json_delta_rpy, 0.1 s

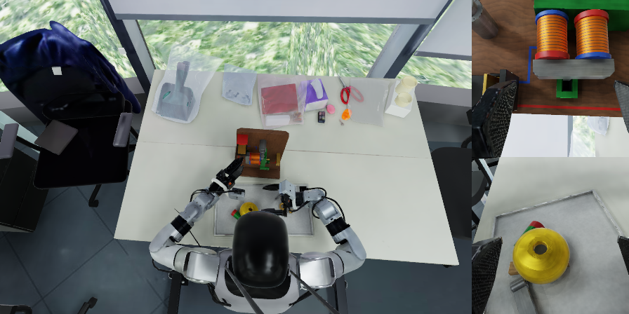R 233 -33 99, 4 95 -31, 97 -11 -21, 83. L 335 54 168, 76 -65 2, 1 -2 -100, 68. Camera -33 51 1038, 41 2 -91, 4 -100 -1

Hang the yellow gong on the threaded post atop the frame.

{"right": {"position": {"x": -4.7, "y": 2.4, "z": -10.3}, "rotation": {"roll": -3.0, "pitch": -0.9, "yaw": 3.2}, "grip": 1.00}, "left": {"position": {"x": -0.1, "y": 0.2, "z": 0.3}}}
